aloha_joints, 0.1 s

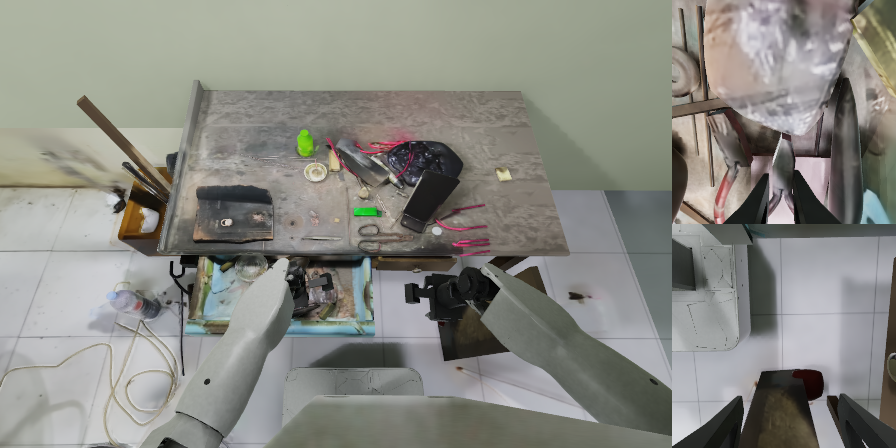R joints 5 -41 38 100 31 -28 57, 330 -173 21, 1 26 -97, 100 -1 1, 59. L joints -8 17 -23 -84 -64 31 67, 363 174 -62, -1 -1 -100, -98 -21 1, 15. Torso joints -193. Base. Head 0 66. Camera 162 60 879, 41 0 -91, 0 -100 0
[-0.131, 0.294, -0.401, -1.458, -1.125, 0.541, 1.172, 0.16, 0.092, -0.719, 0.658, 1.749, 0.539, -0.492, 0.994, 0.66, -0.193, 0.000, 0.000, 0.000, 0.000, 1.150]

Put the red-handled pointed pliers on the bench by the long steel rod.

[-0.144, 0.321, -0.398, -1.528, -1.129, 0.566, 1.231, 0.00, 0.092, -0.719, 0.658, 1.749, 0.539, -0.492, 0.994, 0.67, -0.193, 0.000, 0.000, 0.000, 0.000, 1.149]
